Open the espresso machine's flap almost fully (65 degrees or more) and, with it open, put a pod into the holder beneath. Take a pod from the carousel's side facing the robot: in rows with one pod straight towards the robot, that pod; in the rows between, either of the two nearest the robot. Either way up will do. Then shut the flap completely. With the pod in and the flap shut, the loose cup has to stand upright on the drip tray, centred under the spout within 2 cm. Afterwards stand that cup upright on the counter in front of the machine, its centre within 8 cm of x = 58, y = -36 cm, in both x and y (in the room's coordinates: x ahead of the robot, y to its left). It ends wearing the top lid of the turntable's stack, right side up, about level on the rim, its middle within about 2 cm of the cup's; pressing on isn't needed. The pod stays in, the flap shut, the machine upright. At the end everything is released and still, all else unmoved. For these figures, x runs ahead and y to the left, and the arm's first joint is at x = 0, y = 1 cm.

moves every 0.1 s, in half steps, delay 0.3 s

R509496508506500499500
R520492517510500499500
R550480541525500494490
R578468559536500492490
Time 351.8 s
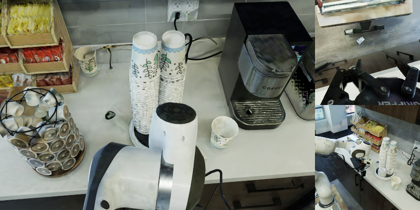C552 R502673297493598481402497520088e495573194

R612454578550498489481
R631442588558498487489
R640438593563496486481
R642438593565496484490
R640440593566496482481
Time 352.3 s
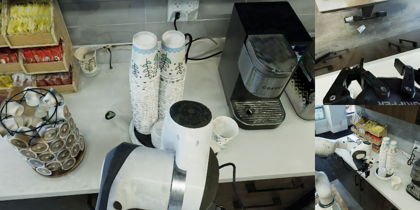C552 R512669308496600499402497521071e496574193

R638440592564496481490
R637442594564496481481
R635444597563496483490
R632448602563496486481
R630450609562496485489
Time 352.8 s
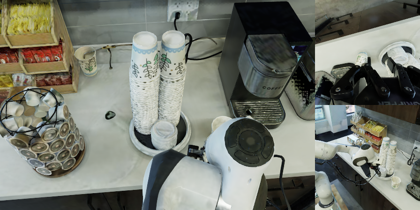C552 R538657327505591541402496520044e499574191

R622450606557498484481
R594462583542498486490
R586456578536498488491
R569464563530498490500
R576458567535498489492
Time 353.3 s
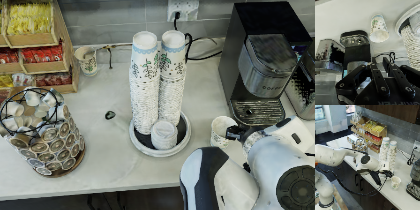C552 R562647344512567573402497519019e512574198

R583454571540496490492
R578456568540496492490
R568462560537494495500
R549470546528492497495
R537474535524492496500
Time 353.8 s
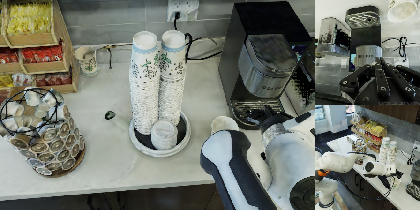C552 R576641357518549585402500521006e530579205

R523478524517494496500
R515480517512494496500
R509484513509496496500
R508486510507496497500
R508488510505496496500
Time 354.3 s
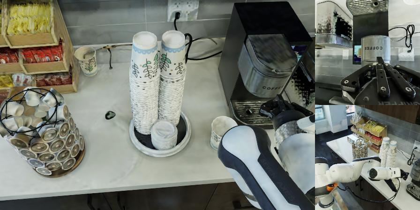C552 R584639363518537591402498520001e546588207

R509488508503496495500
R509488508503496495500
R507488507503496495500
R506490509503496495500
R506490509503496495500
R506490509503496495500
R507490507503496495500
R507490507503496495500
R507492507503498495500
R506494506
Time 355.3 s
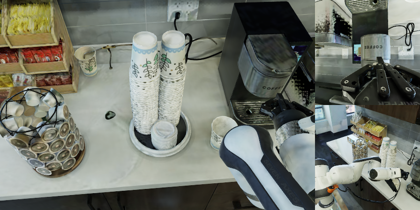C552 R584638363517536592402498519001e548589207

R506494506
R506492506
R507492504
R507492504
R507492504
R507492504
R507492504
R507494504
R504496505
hold
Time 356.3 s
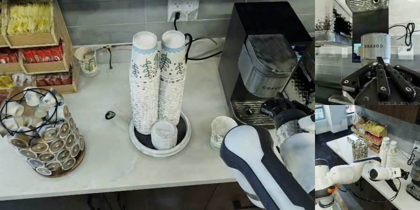C552 R584637363517536592402499518001e548589207

hold
hold
hold
hold
R502500504
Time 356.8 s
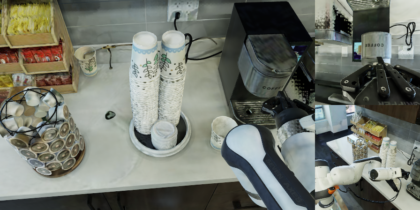C552 R585637364517535592402500518001e549590207

R504500509
R508500524
R513500539502498501500
R516498553
R520498562
R516494557
R511490550
R506478535
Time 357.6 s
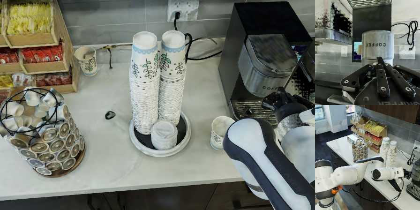C552 R587637369517534593402500518001e551591212

R503468521
R502456511496498502500
R503450507494498501500
R500440504490498501500
R495434504486500503500
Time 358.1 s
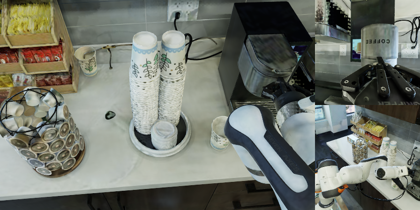C552 R588635377516533593401500517001e552593218

R495428504485502505500
R493424507482506505500
R492426509481506507500
R492428512480508506500
R492436512480508506500
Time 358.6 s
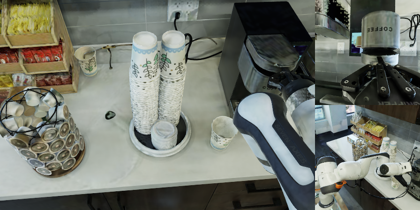C552 R589627379513535593401501514001e547589219

R495446511482508505500
R496488495487508506500
R497526479490508505500
R494560475493508507500
R496584473493508507500
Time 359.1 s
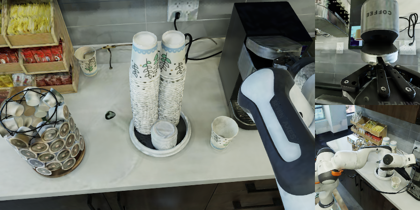C552 R589617382512543589401502513001e536582223

R494568506496506507500
R490544539498504506500
R487492558497502505500
R487448565497502505500
R491412566492504505500
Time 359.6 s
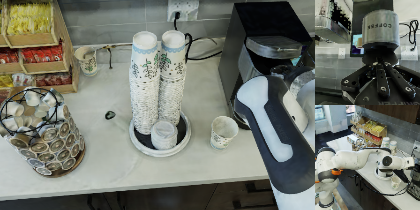C552 R589626380514547587401501515001e535581224

R496396562487506506500
R496398559485506505500
R492402557490506505500
R491418548494506506500
R493436541496506507500
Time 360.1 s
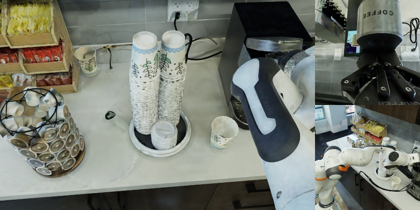C552 R588623392513551585401501514001e533583235

R494448532498506506500
R496454528502504508500
R495460523502504508500
R495464518504504509500
R496466514504504509500
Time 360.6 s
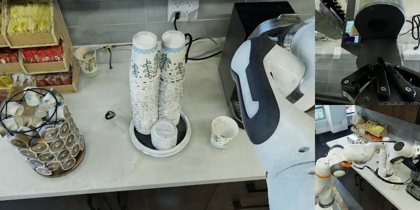C552 R587615399514556581401503515001e530584242

R496466510505504508500
R496466507503504507500
R494468506503504507500
R494468506503504507500
R495468504502504508500
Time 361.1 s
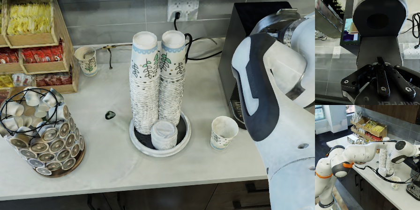C552 R588615402514556581401503515001e531585244

R495468504502504508500
R495468504503504507500
R495468504503504507500
R495468504503504507500
R495468504503504507500
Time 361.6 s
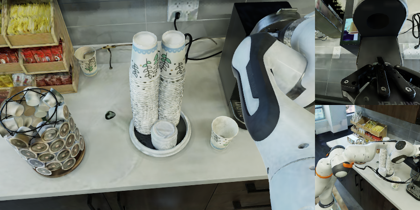C552 R588614402514557581401503515001e531585244

R495468504503504507500
R495468504503504507500
R495468504505504508500
R495468504503504507500
R495470504504502505500
R494472506
R494472506
R494472506
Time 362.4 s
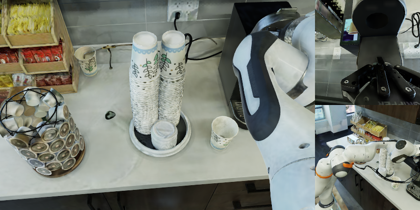C552 R588614401513557581401501516001e532585244

R494472506
R494472494
R496474483
R488476448504504505500
R481482414503504507500
R437500391496514526500
R394530376485522538500
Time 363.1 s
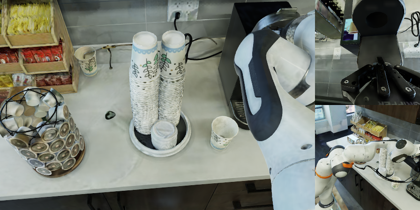C552 R588612401513557581401499516001e530585243

R360562380475528550500
R389580406471524534500
R393598411468530536500
R393602408467538545500
R381594401468546558500
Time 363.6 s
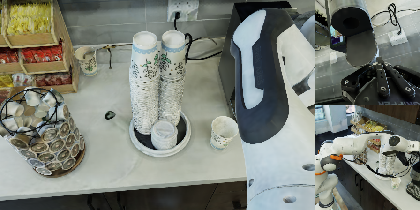C552 R572602389501555583406472520001e517577233

R374580396467554560514
R368568395467558560508
R363566394465562558514
R363566394466564557505
R367564396465566556519
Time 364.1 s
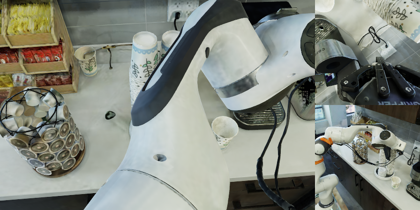C552 R543611380491567573424447539008e483575233

R368564398466568554512
R369562400464570553523
R370560403463570550514
R369558407463570550526
R370556410463570550516
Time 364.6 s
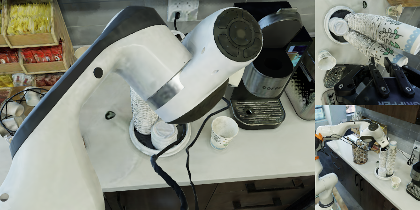C552 R509616367485579560462439570030e457583226

R370554413465572551523
R371552416466572550517
R371550420466572547514
R371550423465572544507
R369550426464574539506
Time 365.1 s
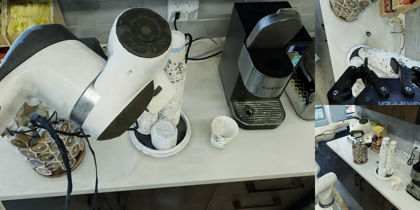C552 R476622353480587546508455589063e442593216

R369550431461576535500
R374556441463574529500
R380560454464570527500
R418570484474552519500
R455576507481538514500
